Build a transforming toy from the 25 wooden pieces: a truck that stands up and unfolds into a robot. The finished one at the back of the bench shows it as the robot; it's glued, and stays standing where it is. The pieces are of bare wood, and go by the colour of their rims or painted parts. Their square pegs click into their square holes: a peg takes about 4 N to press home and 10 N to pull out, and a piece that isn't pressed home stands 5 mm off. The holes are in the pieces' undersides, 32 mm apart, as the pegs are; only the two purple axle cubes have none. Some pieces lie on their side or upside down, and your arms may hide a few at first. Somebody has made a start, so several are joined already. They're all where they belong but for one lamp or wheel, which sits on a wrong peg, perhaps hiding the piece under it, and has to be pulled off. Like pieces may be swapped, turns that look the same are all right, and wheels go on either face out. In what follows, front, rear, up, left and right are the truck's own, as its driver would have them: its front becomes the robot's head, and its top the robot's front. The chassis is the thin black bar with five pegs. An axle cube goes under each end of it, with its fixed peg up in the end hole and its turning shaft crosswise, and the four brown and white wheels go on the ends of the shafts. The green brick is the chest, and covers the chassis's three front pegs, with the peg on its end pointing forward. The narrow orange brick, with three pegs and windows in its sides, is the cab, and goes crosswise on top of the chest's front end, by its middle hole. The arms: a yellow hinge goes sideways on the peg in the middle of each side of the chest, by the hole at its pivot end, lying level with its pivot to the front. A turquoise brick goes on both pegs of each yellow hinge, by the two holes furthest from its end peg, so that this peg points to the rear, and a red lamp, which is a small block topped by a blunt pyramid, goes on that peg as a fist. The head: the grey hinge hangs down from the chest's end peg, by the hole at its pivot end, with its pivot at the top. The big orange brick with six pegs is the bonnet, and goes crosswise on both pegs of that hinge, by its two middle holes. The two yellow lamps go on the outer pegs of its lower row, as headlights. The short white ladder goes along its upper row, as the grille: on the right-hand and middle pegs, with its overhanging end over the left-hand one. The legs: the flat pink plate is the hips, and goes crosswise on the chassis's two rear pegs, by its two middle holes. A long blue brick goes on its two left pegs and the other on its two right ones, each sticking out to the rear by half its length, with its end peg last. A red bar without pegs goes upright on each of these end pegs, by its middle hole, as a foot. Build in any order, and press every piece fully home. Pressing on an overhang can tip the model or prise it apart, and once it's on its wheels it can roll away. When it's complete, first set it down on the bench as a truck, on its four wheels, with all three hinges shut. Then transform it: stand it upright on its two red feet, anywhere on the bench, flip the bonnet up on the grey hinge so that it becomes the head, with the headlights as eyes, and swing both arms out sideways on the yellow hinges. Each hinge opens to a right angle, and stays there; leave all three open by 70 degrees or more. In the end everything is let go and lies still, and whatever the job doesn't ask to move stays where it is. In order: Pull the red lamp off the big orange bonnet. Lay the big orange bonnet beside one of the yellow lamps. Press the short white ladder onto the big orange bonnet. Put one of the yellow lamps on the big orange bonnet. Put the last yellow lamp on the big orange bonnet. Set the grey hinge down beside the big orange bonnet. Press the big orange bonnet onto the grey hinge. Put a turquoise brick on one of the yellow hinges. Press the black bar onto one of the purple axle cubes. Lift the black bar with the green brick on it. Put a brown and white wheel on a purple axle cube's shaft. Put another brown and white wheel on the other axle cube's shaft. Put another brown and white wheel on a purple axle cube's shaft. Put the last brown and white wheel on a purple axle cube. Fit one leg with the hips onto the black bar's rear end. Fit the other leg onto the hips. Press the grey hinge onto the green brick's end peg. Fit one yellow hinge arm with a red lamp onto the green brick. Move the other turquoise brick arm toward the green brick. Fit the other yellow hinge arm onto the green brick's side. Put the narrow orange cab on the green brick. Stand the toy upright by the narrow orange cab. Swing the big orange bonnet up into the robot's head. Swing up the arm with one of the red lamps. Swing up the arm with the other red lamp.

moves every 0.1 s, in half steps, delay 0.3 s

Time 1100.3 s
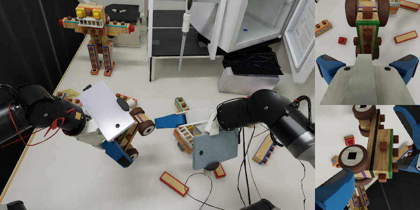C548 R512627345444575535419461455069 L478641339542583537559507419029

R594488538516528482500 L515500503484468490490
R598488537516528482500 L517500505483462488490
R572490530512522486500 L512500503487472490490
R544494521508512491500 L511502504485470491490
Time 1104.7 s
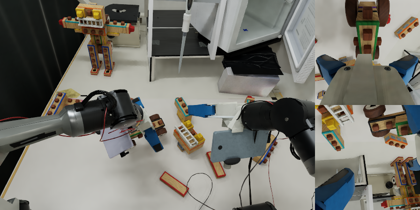C548 R538623356468574559406481473069 L499647357512588545452465581029

L501500512498454481490
L500500510500454480490
L500500510500454480490
L500500510500454480490
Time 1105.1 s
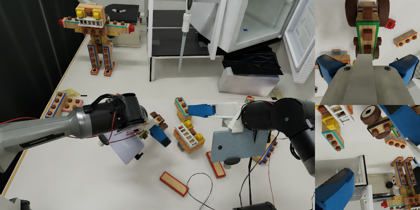C548 R538623356468574559406481473069 L501648358510588546430474566029

L502500509500454480490
L501502507501454479490
L501502507501454479490
L501506507501454479490
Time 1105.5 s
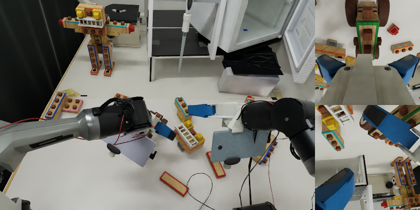C548 R538623356468574559406481473069 L502648360509587548413484546029

L501510507501456479490
L499518506502466483490
L499522506503476490490
L501524504503486495490
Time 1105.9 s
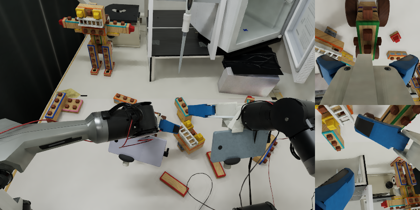C548 R538623356468574559406481473069 L503650360508586550403496522029

L500522503503490498490
L497520502502494499490
L497518502
L497520502
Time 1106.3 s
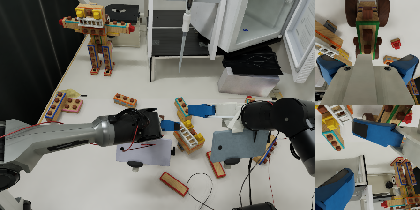C548 R538623356468574559406481473069 L503653361507586551400503509029

L495520504
L494516505
L494510505
L494506505
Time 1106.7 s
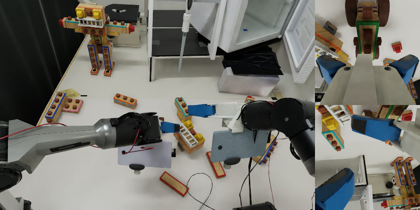C548 R538623356468574559406481473069 L503656360508586551400505507029

L494504505
L494504505
L495502504
L496502501
